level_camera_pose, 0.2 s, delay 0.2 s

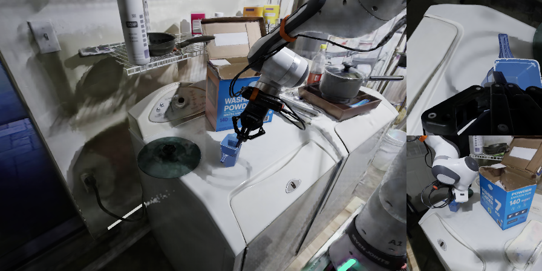R 126 467 612, -45 76 -47, -85 -19 50, 1. Camera 558, 0 57 82, 100 -1 0
R531617403455576453415481550001

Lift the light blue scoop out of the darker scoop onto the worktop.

R533607404458579455415484550000
